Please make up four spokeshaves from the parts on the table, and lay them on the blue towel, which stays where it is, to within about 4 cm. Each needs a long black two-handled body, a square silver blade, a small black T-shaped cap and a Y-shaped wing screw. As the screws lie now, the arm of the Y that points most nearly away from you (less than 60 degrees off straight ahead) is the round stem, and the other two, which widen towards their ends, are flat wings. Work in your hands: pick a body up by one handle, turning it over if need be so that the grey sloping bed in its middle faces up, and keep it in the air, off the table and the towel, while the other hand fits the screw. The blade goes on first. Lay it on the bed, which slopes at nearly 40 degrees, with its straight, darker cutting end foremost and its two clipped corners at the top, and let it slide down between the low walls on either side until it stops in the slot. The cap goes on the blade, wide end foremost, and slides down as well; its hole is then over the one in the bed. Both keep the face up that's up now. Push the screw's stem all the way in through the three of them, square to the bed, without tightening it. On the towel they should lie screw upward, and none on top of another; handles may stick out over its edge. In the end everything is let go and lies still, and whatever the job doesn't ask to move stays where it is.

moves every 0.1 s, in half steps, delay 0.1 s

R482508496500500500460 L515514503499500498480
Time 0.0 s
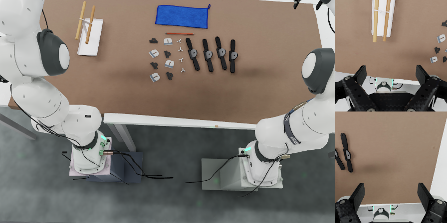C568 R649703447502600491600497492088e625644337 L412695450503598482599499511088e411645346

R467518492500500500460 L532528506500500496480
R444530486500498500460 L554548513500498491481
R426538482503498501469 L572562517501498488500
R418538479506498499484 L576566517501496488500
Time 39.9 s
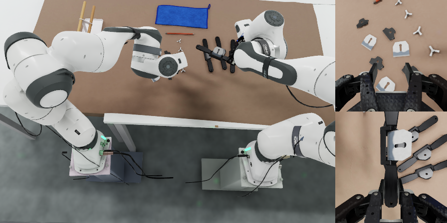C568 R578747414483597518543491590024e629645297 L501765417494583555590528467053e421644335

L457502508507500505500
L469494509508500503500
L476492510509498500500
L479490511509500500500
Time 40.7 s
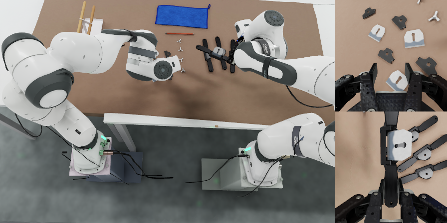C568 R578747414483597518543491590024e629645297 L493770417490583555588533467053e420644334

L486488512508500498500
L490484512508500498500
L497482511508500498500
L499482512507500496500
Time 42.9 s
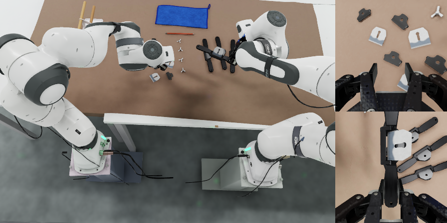C568 R578747414481596518542491590024e631645297 L489768423498592539581525446053e417644335

R494500501 L523514522455534505500
L521524523454534508500
L523530524454534508500
L526538525454532508500
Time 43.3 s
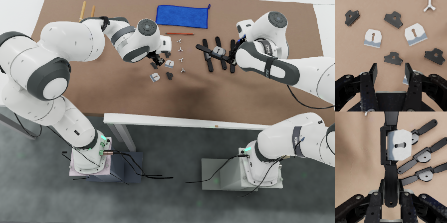C568 R577747414479596519542491590024e631645297 L489767426501598520570514430053e418644339

L528544524454532506500
L529554517464524505500
L530560514477516503500
L528560506485508501500
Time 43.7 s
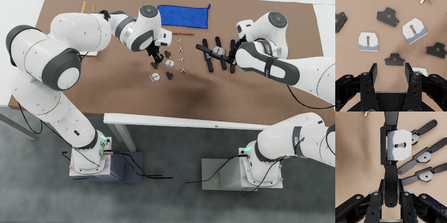C568 R577747414479596519542491590024e631645297 L489771429500600506561505421053e423646346

L524548499488504499500
L524538499489504497500
L525532501491504496500
L525532501493504495500
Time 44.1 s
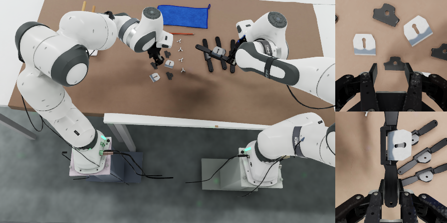C568 R577747414479596519542491590024e631645297 L489776429498600503560504420053e427647350

L526528502493502495500
L525532501493502495500
L522536500491502496500
L522536500491502496500
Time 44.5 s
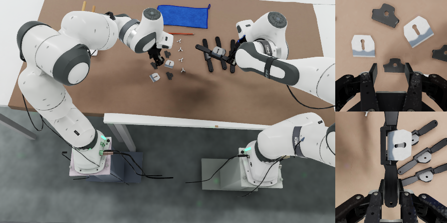C568 R577747414479596519542491590024e631645297 L489778430498600504560504420053e427648350

L522532500493502495500
L522528500493502495500
L522522500493502495500
L520520499494502496500
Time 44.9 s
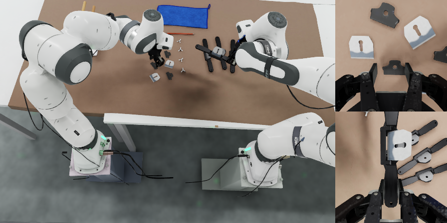C568 R577747414479596519542491590024e631645297 L490780430498600503560504420053e428648352

L520520499494502496500
L520520499494502496500
L520518499494502496500
L517514503
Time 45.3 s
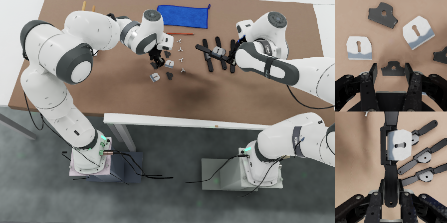C568 R577747414479596519542491590024e631645297 L490781429499600502559502419053e429648352

L513506503
L506502504
L500496500
L496496497
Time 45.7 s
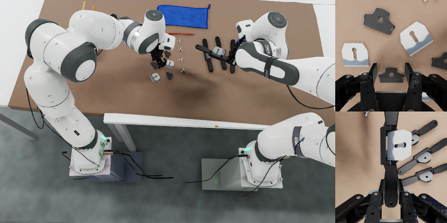C568 R577747414479596519542491590024e631645297 L493782430500600500559500419053e431649354

L496496497
L496496497
L496496497
L496496497
L496496497
L496496497
L495496496
L495496496
L495496496
L495496496
L495496496
L495496496
L498496496
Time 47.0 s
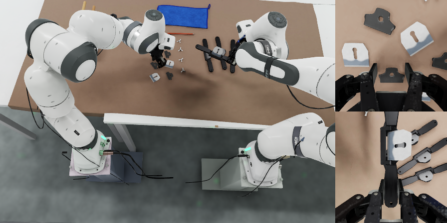C568 R577747414479596519542491590024e631645297 L492782430500600500559500419053e431650354

L498498496
hold
L498500496500500500460
L499500498500500500460
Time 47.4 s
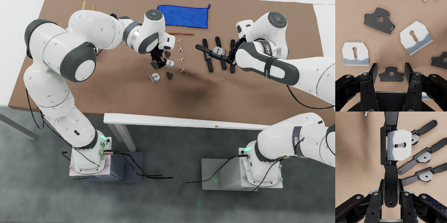C568 R577747414479596519542491590024e631645297 L492782430500600500559500419053e431649354

L499500498500500500460
L500502500500500500464
L500504500500500500477
L500504500500500500477
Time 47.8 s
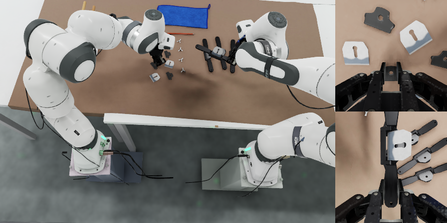C568 R577747414479596519542491590024e631645297 L492782430500600500559500419023e430649353

L500504500500500500477
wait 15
L500482500
L500460500
L501416502508494494490
L501372502514490488490
L510338497522482482490
L515320490526476480490
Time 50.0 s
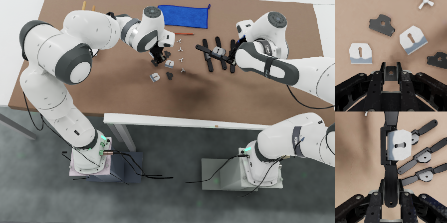C568 R577747414479596519542491590024e631645297 L494774431504600504560501420023e427648350

L537332481529474478490
L555350476532474479490
L569388481531474482490
L579418487529476483490
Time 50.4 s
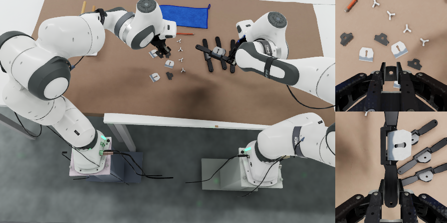C568 R577747414479596519542491590024e631645297 L503750427516597519570503429023e417644337

L581440492529478483490
L559458501523484488490
L560458503523484488490
L565456505522482486490
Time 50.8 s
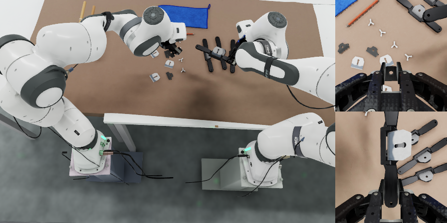C568 R577747414479596519542491590024e631645297 L513745424521593529576504435023e416643333

L581452504526480485490
L568460506520484487490
L575460507520484486490
L585458513521484485490
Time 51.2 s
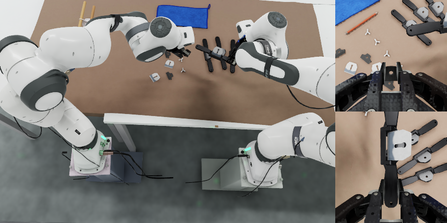C568 R577747414479596519542491590024e631645297 L523741421524588540581505441023e418644332

L599454514525482483490
L586460514520484486490
L591464516517486485490
L596466521517486485490
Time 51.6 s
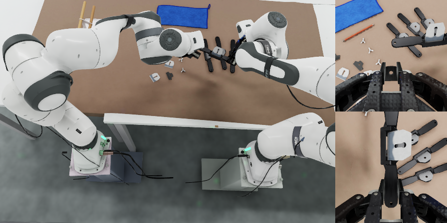C568 R577747414479596519542491590024e631645297 L533737419526583549585505447023e421644333

L606466522521484485490
L590470522516486487490
L593482524515486490490
L591488532513488491490
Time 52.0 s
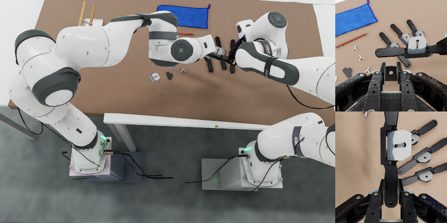C568 R577747414479596519542491590024e631645297 L545736417529577556587503451023e427645338

L589490533512488492490
L583492531510490493490
L573492532510490493490
L563492531509492495490
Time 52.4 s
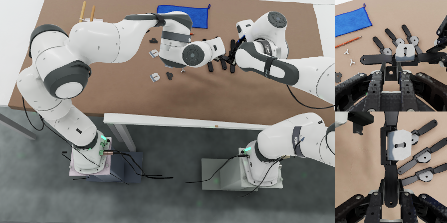C568 R577747414479596519542491590024e631645297 L554738418529576558588502453023e432647344

L554490531509492495490
L547488530509494495490
L541484528509494495490
L537484528510492497490
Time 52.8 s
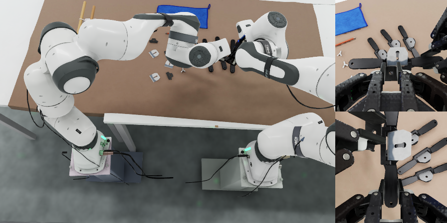C568 R577747414479596519542491590024e631645297 L559741419530576558589501453023e436650348

L537484528510492497490
L537484528510492497490
L534484527509494495490
L530480527509494495490
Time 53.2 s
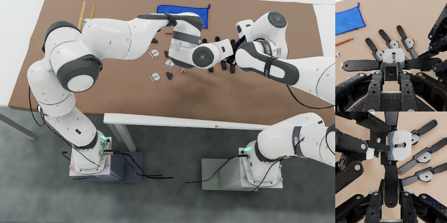C568 R577747414479596519542491590024e631645297 L562742419529576558589501454023e438651350

L525478528511494495490
L522476525511492495490
L519474524511492495490
L519474524510494497490
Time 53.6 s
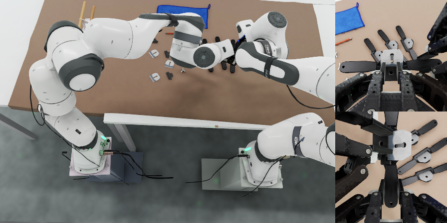C568 R577747414479596519542491590024e631645297 L563742420529575559589501454023e439651351

L517478520508494498490
L513486516505496497490
L507496510
L501502506
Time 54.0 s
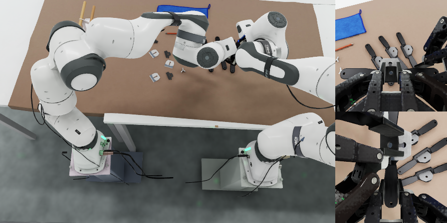C568 R577747414479596519542491590024e631645297 L565739422529573562590501457023e440652352

L496502502
hold
hold
L498498496
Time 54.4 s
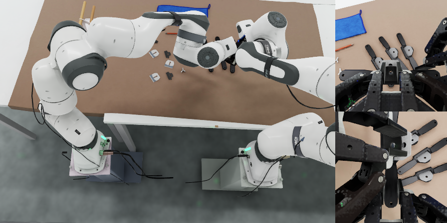C568 R577747414479596519542491590024e631645297 L565740423529573562590501457023e441652352

L498498496
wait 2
L497498499
L497498499
L497498499
L497498499
L497498499
L497498499
L497498499
L497498499
L497498499
L496500502
L497504504
L497506508
L498508510
L500512509499500498490
L502514508
L503514505
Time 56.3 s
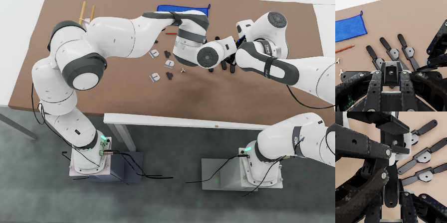C568 R577747414479596519542491590024e631645297 L565740424528572563590502457023e441652352

L504514503
L505514502
L505512502
L505512502
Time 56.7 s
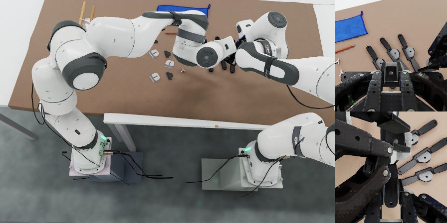C568 R577747414479596519542491590024e631645297 L564740424529572563590501457023e441652352

L505510502
L505508502
L504504503
L504500503
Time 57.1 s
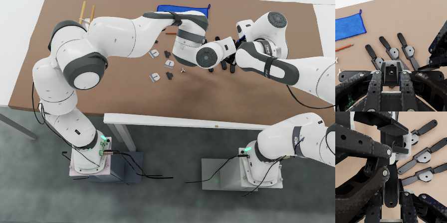C568 R577747414479596519542491590024e631645297 L565741424529573562590501457023e441653353

L502498504
L504496503
L504496503
L503496501
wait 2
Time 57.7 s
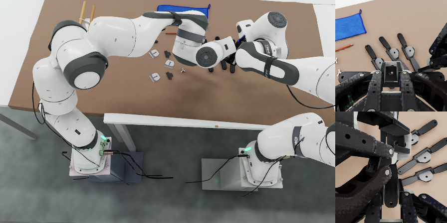C568 R577747414479596519542491590024e631645297 L565741424529573562590501457023e441653353

hold
hold
L502502499
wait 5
L500498500500500500514
L500498500500500500511
L500500500500500500511
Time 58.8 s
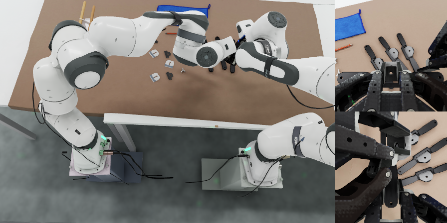C568 R577747414479596519542491590024e631645297 L565741424530573562590500457026e441653353

L500500500500500500505
hold
hold
hold
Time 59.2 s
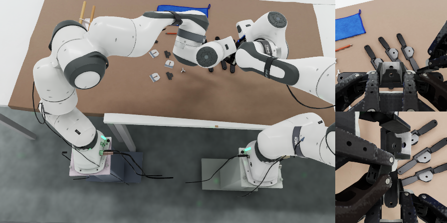C568 R577747414479596519542491590024e631645297 L565741424530573562590500457034e441652353

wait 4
L488486490
L477472481
L445454476493502499482
L411436476487506497482
L386438493482508496483
L372444514482508496500
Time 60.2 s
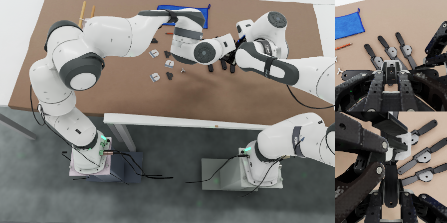C568 R577747414479596519542491590024e631645297 L561736423533576557589496454016e437650350

L377458523482508496500
L391474533479510495500
L405486542477510494500
L415492553476512492500
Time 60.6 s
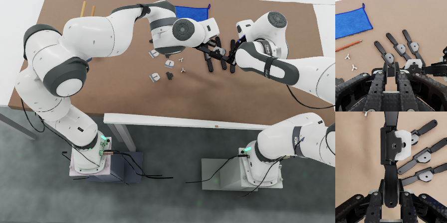C568 R577747414479596519542491590024e631645297 L548731429536580548587490451016e429646344

L436492537485508492500
L442498541484508490500
L444504540479508490500
L438510550477512489500
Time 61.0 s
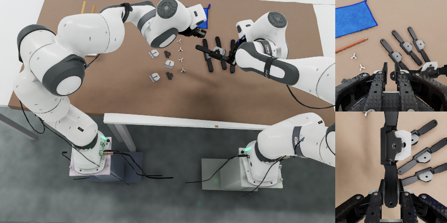C568 R577747414479596519542491590024e631645297 L539732438541584535583481448016e427646344

L448510540481508494500
L456520541480510492500
L465530542476510492500
L466542551472514490500
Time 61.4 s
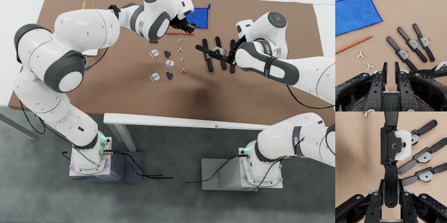C568 R577747414479596519542491590024e631645297 L530736445544586525581474447016e426647347

L476532546478510491500
L481540546477510489500
L486546543476512488500
L481556546473514487500
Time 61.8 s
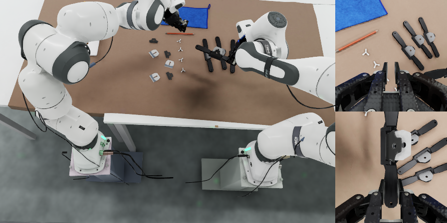C568 R577747414479596519542491590024e631645297 L524743452547588512577466447016e428649354

L488542538480510488500
L487544540480508488500
L489546539478510487500
L484552544475512486500
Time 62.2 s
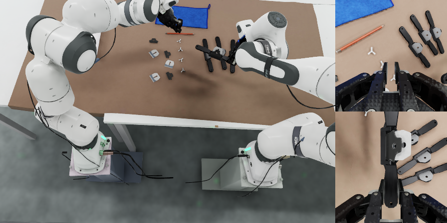C568 R577747414479596519542491590024e631645297 L520751457549587502575459447016e429652362

L489538539482508487500
L493536539484508486500
L498530532486506487500
L498526528486506487500
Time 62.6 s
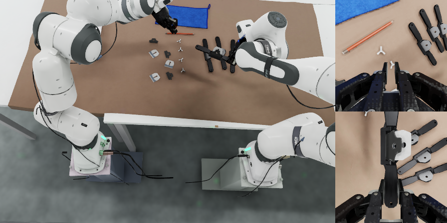C568 R577747414479596519542491590024e631645297 L515761463550586490571452449016e430658372

L500520527489506488500
L501514524489506488500
L506506517492504488500
L508502516494504488500
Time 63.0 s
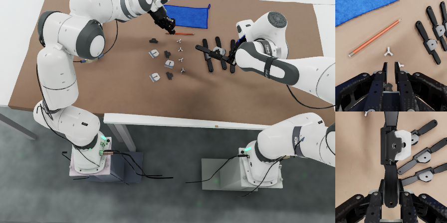C568 R577747414479596519542491590024e631645297 L513766467551584484570449450016e430662378

L509500513496502488500
L506498512496502488500
L505500511495502489500
L505500511495502489500
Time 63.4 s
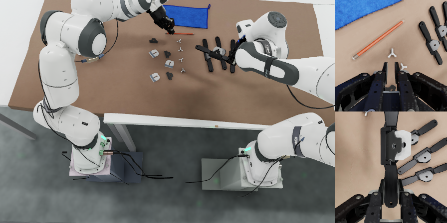C568 R577747414479596519542491590024e631645297 L512768468552584482569447450016e431664381

L505498511495502489500
L509496509497502490500
L510492506499502489500
L513488503499502489500
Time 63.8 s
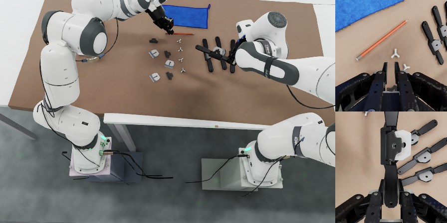C568 R577747414479596519542491590024e631645297 L511769469552583481568446451016e431666382

L512486501499502489500
L512484501499502489500
L512486501499500489500
L507488501499500494500
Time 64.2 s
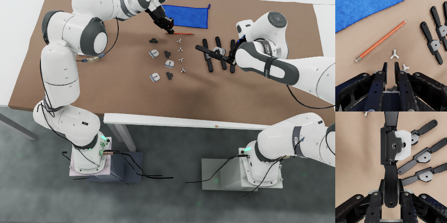C568 R577747414479596519542491590024e631645297 L512769470553582481567445450016e431666383

L504494500
L504496498
L504498498
L504500498
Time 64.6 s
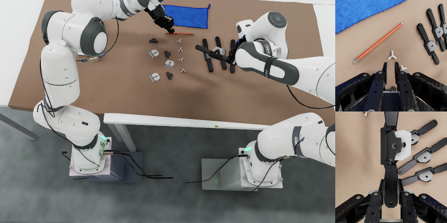C568 R577747414479596519542491590024e631645297 L512768470555581480566443451016e431666383

hold
hold
hold
hold
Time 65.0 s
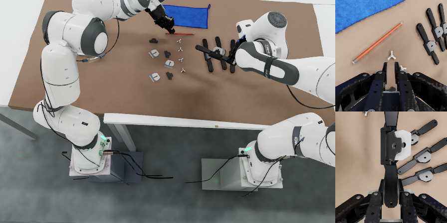C568 R577747414479596519542491590024e631645297 L513768470555581480566443450016e431666383

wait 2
R502498504491494500490 L508500494505500513500
R503498505485490501490 L516500487510500529500
R504496512481486503490 L521500485516500544500
R503498519479484506490 L523496484522498552500
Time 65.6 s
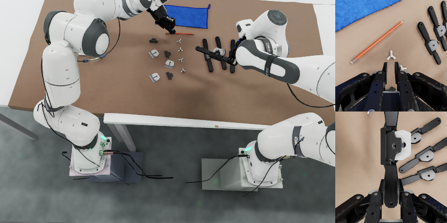C568 R578746413480597515541495591024e630644298 L514768468550584480568448449016e433666382

R497500520477484507490 L520494486523498553500
R491502518475482508490 L512494487525498553500
R486502516476482510490 L505498493525498553500
R485502514476482510490 L504504494525498553500
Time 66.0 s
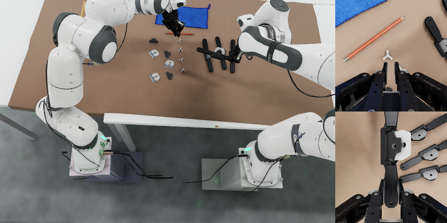C568 R580746415479598503535505594024e630643305 L520769465527596489578472445016e441666377

R485500514476482510490 L502518495519498546500
R485500514476484510490 L502532499516498541500
R485498514477484512490 L497546508512498528500
R485500514480486513490 L492550515507498519500
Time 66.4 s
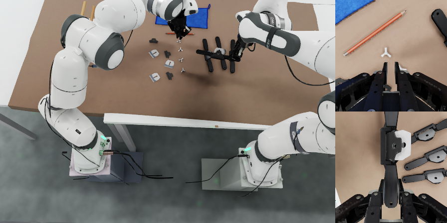C568 R580745416478597488527518595024e627642314 L522771462505600498582495443016e447667374

R486500512481486512490 L489548517505498511500
R486500512481486512490 L486538521506498508500
R485498510480486513490 L490528521507498505500
R485498510483488511490 L494518519507498505500
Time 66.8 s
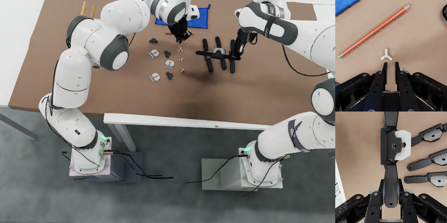C568 R580745417477595478522527594024e624642321 L521777462502600497582496443016e449669376

R486498512483488511490 L495518516507500505500
R486500512483486511490 L495520516507500505500
R487500509486488512490 L495520516507500505500
R487498514481488512490 L496516518509500504500
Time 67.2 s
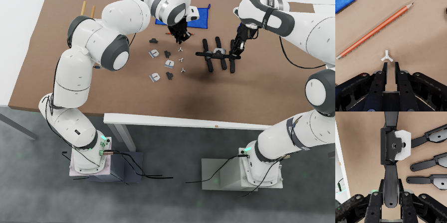C568 R580745417478593471517533593024e622642327 L521778462502600496582496443016e450670376

R488498513480488513490 L496512518509500504500
R487498514484490513490 L495508516509500504500
R487500514490492512490 L495508516507498505500
R487502509494494510490 L494508514507498505500
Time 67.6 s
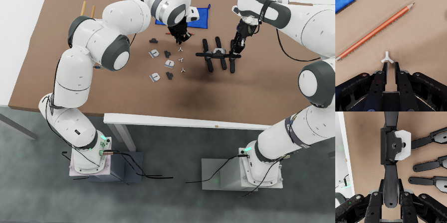C568 R581745419478590462513541590024e620643333 L521779462501600498582498443016e450670376

R486500503497496511490 L497508511506498504500
R487498500498498510490 L499506507
R487496500498498510490 L501504502
R491498500497498508490
